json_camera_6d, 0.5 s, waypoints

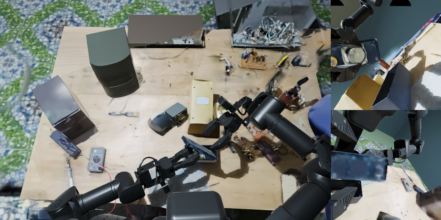R 178 152 1084, -68 68 27, -13 -47 87, 108. L 134 198 1102, 89 -39 21, -36 -37 86, 41. Camera 1282, -2 -40 -92
{"right": {"position": [0.178, 0.152, 1.084], "rotation": [-0.723, -0.557, -0.408, -0.126, -0.473, 0.872], "gripper": 0.108}, "left": {"position": [0.134, 0.198, 1.102], "rotation": [0.258, 0.843, 0.472, -0.365, -0.368, 0.855], "gripper": 0.041}}

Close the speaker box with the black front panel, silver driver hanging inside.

{"right": {"position": [0.178, 0.150, 1.083], "rotation": [-0.719, -0.584, -0.378, -0.100, -0.451, 0.887], "gripper": 0.108}, "left": {"position": [0.139, 0.197, 1.102], "rotation": [0.293, 0.721, 0.628, -0.315, -0.547, 0.775], "gripper": 0.000}}
